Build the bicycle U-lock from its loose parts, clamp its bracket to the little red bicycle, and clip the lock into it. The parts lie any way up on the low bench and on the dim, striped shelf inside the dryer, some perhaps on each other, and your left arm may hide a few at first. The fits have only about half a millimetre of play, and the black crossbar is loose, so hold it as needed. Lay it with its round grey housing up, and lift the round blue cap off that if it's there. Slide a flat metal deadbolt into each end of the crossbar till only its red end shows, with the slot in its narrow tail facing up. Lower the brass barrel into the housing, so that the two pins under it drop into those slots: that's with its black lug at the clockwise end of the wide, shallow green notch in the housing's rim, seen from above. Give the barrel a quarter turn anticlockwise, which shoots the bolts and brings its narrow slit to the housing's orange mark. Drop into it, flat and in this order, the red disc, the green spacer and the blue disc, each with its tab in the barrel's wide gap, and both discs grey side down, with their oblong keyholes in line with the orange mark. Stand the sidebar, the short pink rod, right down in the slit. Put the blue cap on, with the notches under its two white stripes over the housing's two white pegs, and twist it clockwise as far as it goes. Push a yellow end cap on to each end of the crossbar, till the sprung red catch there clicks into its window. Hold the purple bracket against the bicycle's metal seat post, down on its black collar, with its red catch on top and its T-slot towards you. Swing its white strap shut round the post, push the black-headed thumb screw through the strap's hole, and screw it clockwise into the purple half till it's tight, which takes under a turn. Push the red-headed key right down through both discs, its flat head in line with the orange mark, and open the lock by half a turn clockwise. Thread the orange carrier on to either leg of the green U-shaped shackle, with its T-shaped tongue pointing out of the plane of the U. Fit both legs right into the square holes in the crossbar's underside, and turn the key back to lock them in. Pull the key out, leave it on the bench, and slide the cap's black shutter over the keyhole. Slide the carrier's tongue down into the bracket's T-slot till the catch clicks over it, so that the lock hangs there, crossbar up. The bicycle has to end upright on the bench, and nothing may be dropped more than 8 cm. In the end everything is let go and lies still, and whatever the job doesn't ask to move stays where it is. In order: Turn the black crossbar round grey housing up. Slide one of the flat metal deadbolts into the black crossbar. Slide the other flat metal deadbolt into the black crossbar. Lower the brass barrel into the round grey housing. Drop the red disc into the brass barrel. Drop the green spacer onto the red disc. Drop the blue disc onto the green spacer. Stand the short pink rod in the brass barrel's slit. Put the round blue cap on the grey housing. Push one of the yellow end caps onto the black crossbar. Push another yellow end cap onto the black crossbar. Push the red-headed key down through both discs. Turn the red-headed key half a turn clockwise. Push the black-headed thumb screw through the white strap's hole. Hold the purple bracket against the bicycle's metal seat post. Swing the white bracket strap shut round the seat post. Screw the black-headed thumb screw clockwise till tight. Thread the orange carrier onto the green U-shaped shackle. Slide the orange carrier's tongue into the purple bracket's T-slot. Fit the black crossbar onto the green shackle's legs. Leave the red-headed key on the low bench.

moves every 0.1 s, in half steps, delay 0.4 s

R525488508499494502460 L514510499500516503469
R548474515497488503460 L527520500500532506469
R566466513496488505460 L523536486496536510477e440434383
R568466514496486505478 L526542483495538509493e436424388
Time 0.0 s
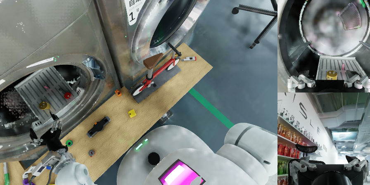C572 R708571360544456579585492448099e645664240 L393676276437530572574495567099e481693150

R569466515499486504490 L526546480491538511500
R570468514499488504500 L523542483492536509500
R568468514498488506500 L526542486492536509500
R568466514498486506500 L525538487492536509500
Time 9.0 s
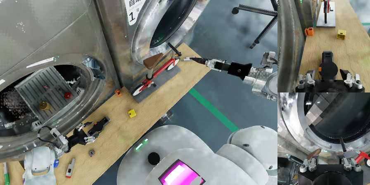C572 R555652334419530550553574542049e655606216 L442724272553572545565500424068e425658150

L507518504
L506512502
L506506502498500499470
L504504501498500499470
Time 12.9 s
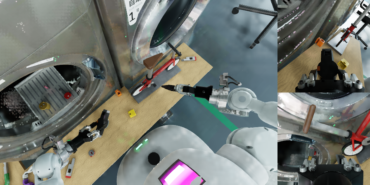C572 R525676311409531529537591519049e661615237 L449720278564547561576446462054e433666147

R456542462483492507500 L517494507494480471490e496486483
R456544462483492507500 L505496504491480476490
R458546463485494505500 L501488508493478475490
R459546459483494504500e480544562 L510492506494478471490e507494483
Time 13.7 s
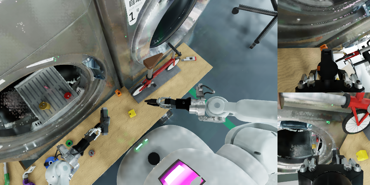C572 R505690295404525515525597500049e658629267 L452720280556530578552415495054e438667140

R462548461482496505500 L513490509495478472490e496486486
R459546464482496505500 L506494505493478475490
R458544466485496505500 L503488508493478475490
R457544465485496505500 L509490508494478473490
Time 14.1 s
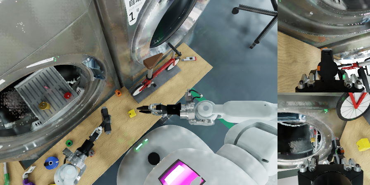C572 R497697289403522508522597492049e653640273 L454720281549526583536407507054e440667136

R473528479489498504500e477548472 L506490508498488485490e497494495
R476524485492500503500e478542473 L509492505498490485490e493490496
R469522486492500503500 L496486510498486485490
R469524484492498503500 L499486510498486487490
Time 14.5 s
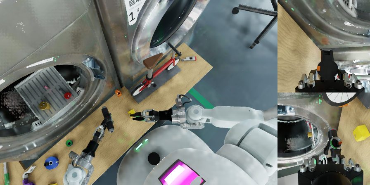C572 R487705280402518501518596481049e647657269 L456720282538521590511402518054e442665133

R482514490 L500490506499492492490
R483510495 L500488506499494492490
R477506499 L498490509499492492490
R479506500 L499488510501492493490
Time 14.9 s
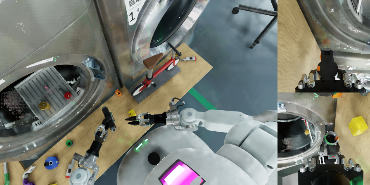C572 R481710276401516499516595475049e642666265 L458720283532520593497403522054e442665132

R483506501 L498490509501492493490
R484506500 L496488507500494494490
R484506500 L496488507500494494490
R484506500 L495486509501494496490
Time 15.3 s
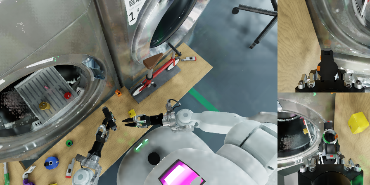C572 R477711275401515498515595473049e639670264 L459720283529520594490403524054e444665131

R486504501 L496490507501494496490
R490504502 L496490507
R496502502 L496490507
L493488508
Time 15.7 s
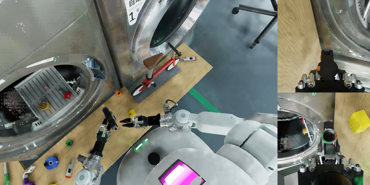C572 R475712274401515498515595473049e636673263 L459720283526520594485404525054e445666130

L493488508
L495490506
L496494505
L497496503
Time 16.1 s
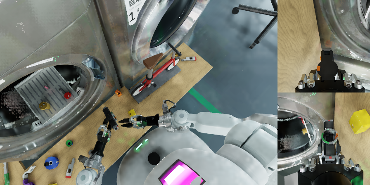C572 R473713274401515498515595473049e635674263 L459720283525520595482405525054e446666130

hold
hold
hold
hold
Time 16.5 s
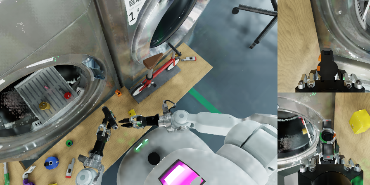C572 R473713274401515498515595473049e635675263 L459719284525520595483405524054e446666130

R488504505
R476506509499500502500
R472506505
R473508497
R474506496
R479504497
R483504498
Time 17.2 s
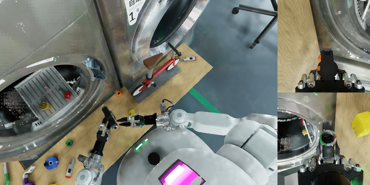C572 R470713276401515498515595474049e632677263 L459718284524520595483405524054e445666130

R490502499
R490502499
R487502499
R486502498
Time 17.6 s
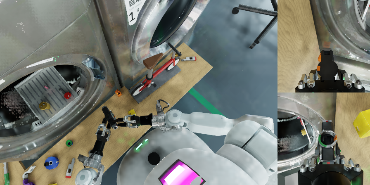C572 R465714275401515498515595473049e628681263 L459718284524520595483405524054e445666130

R486502498
R490502499
R496500499499500502471
R500502500500500500471
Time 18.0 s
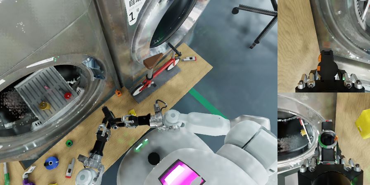C572 R463715275401515498515595473049e626682262 L459718284524520595483405524054e445666130

R501500498500500500480
R501498498500500500485
R501498498500500500485
R501498498500500500485
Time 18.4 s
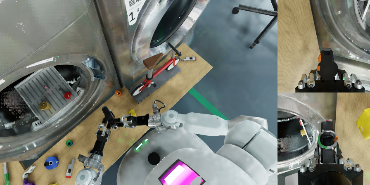C572 R461715275401515498514595473041e624684262 L459718284524520595483405524054e445666130

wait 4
L500502500500500500514
L498502499500500500512
L498502499500500500509
L500504497
hold
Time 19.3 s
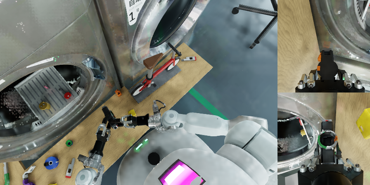C572 R461715275401515498515595473036e625684262 L459718284524519595483405524054e445666130

hold
hold
L495496472
L488488444
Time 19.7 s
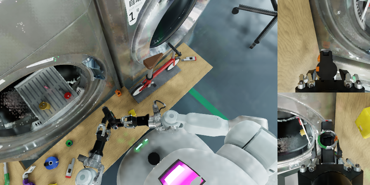C572 R461715275401515498515595473036e625683262 L458718284524519595482404524064e445665129

L484490430
L485494426
R501502493511490499490 L480496429495508514475
R502502483524480500490 L473496434494514524475
R505504483528476501490 L465490443496516531482
R506508478527476500490 L463492449495518536494
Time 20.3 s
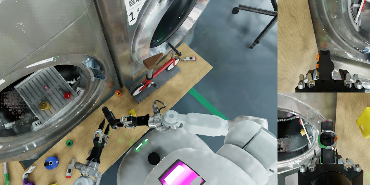C572 R461715275401515498514595473036e625683263 L456715275524518595482404522064e443658124

R506508481527476500490 L463490451495518536500
R506506478527476500490 L462488453497518534500
R505506483528478498490 L462490453497516534500
R504506480527476500490 L459490453495516536500
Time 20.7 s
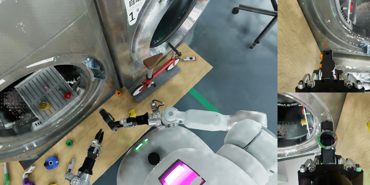C572 R461715271402515487516598491036e624682269 L450712264529524593502403524040e437643119

R503502481527476500490 L463492451495518536500
R502506486527476500490e486478562 L462492453495518536500
R501506487528476501490e480476568 L462496453495518536500
R502514489528476498490 L462496453498518536500
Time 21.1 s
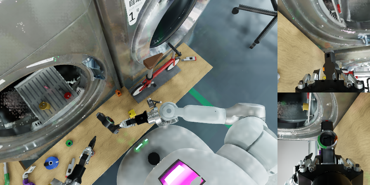C572 R462716268405519475516598512036e623680276 L444710257533531589525406524039e432630118

R501516487527476497490 L460500452497518534500
R494508495527476500490e468478557 L460506449494516534500
R491508498526476501490e464472565 L459506453495516536500
R497518497527476500490 L463508451495518536500
